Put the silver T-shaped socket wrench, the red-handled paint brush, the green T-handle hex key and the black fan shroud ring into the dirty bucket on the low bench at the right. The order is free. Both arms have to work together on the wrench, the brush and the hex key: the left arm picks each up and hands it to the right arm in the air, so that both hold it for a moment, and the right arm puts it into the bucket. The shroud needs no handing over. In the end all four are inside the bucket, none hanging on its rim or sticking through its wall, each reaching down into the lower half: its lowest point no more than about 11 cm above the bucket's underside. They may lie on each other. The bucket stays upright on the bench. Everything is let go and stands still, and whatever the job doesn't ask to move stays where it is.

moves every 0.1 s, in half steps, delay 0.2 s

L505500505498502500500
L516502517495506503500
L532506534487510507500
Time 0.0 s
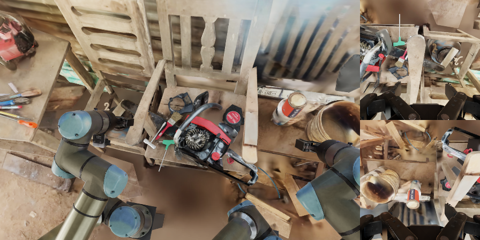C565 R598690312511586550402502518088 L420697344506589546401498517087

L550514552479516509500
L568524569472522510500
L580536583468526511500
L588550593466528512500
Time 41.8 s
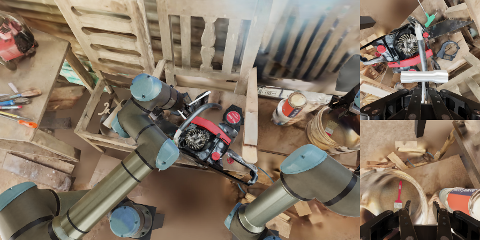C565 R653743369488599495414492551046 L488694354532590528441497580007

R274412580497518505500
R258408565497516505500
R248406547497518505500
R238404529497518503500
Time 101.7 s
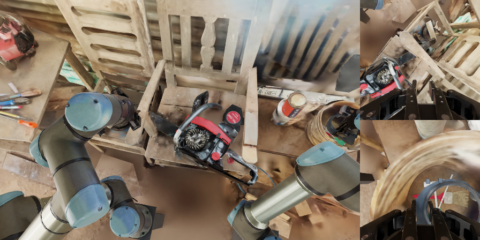C565 R678792352486599491554515583024 L445659336501588548453458578028

R500526498
hold
hold
hold
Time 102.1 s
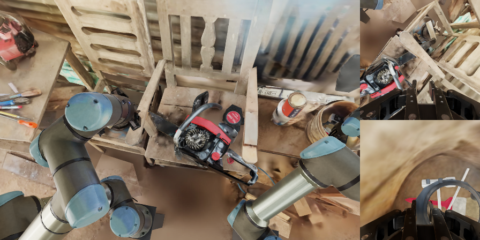C565 R678804352485598489552518584024 L445659336501588548453458578028

R500504500
R500504500
R500506500
R500508500
R500510500
R500510500
R500508500
R500506500
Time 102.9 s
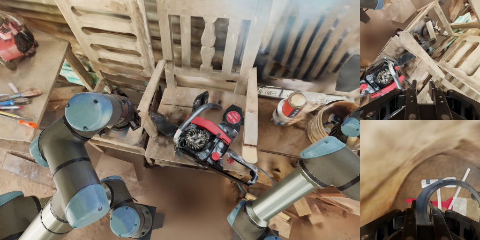C565 R678805352485598489552518584024 L445659336501588548453458578028

R500506500
R500508500
R500508498
R500508498
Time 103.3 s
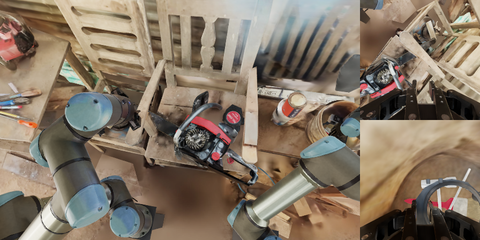C565 R679806352485598489552518584024 L445659336501588548453458578028

R500506498
R500508500
R500508500
R500506500
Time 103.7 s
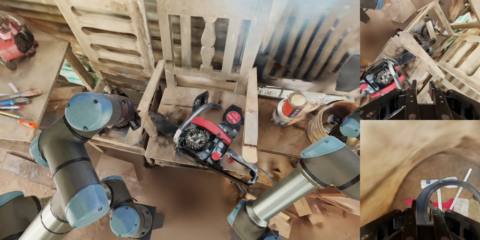C565 R678807352485598489552517584024 L445659336501588548453458578028

R500504500
R500506500
R500508500
R500508500
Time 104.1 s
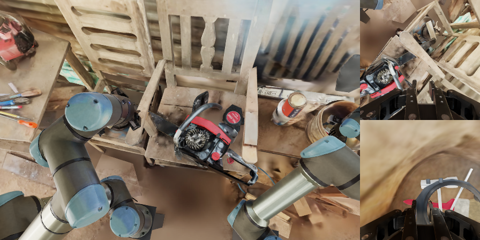C565 R678808352485598489552518584023 L445659336501588548453458578028

R500506500
R500506498
R500500500
hold
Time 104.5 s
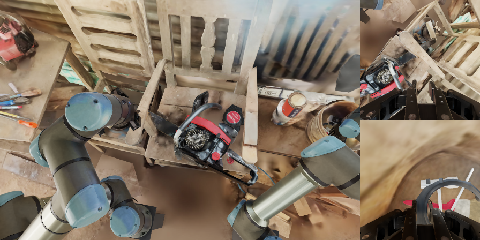C565 R678808352485598489552518584023 L445659336501588548453458578028

hold
hold
R500496500
R500494500
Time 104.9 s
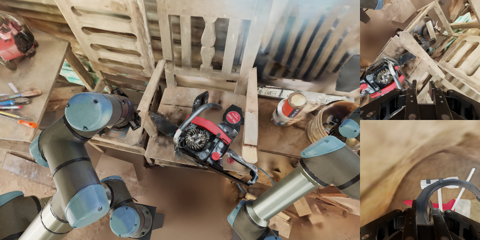C565 R678808352485598488552518584023 L445659336501588548453458578028

R500494500
R500494502
R502494502
R502494502
hold
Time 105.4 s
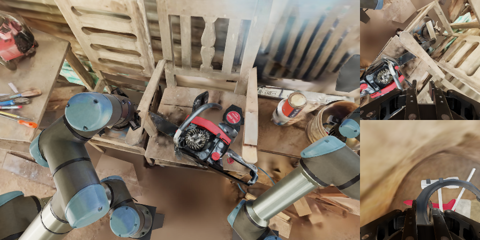C565 R678808352485598488552518583023 L445659336501588548453458578028

hold
R500496500500500500521
R500496500500500500521
R500494500500500500521
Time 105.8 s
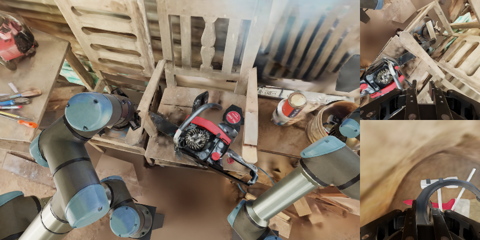C565 R679808352485598488552518583023 L445659336501588548453458578028

R500494500500500500514
R498482498
R496472499502502500500
R491448498
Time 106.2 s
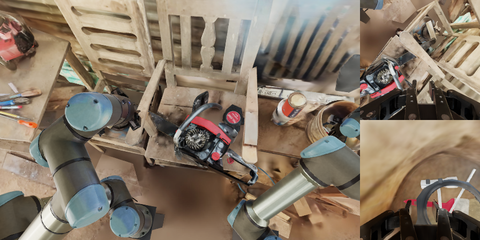C565 R678806352485598488552518583044 L445659336501588548453458578028

R487436497504504499500
R484412493506504501500
R480398492508506500500
R480384492508506500500
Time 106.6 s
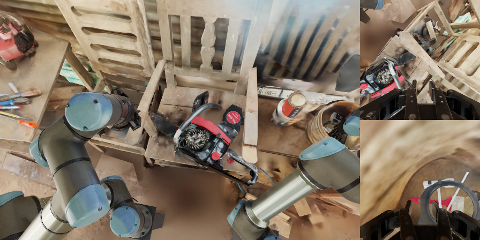C565 R676792351485599492554515583044 L445659336501588548453458578028

R478384493508506498500
R480384492508504498500
R480384492508504498500
R480384492506506501500
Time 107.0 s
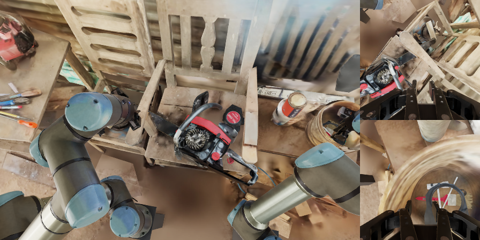C565 R673773350486599497557511582044 L445659336501588548453458578028

R480382494506506501500
R489426496504504501500
R496470499
hold
